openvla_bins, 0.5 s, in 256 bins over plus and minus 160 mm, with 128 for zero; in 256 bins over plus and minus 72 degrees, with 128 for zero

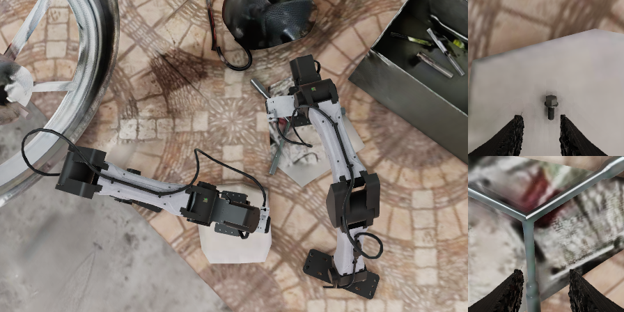R 178 -126 1224, -1 3 100, -16 -99 3, 36. L 25 155 1158, 40 21 89, -19 97 -14, 30. Camera 1285, -1 -15 -99

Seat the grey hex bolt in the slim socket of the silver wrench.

130 141 169 119 130 127 94 126 130 141 129 125 128 78
